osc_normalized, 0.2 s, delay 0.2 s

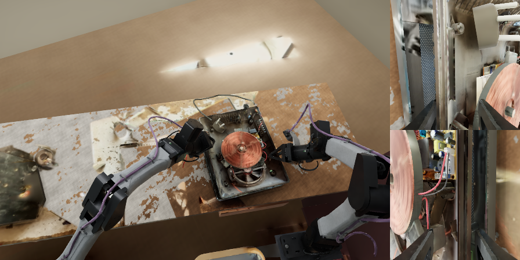R 315 -360 55, 26 67 -69, 5 -72 -69, 36. L 401 -113 65, 32 -63 -71, 8 -72 69, 35. Camera 5 -1 951, 46 -7 -88, -14 -99 0

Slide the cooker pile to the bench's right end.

[-0.033, -0.070, 0.145, -0.020, -0.008, 0.024, 0.02, -0.051, 0.123, 0.087, 0.026, 0.009, -0.007, 0.21]
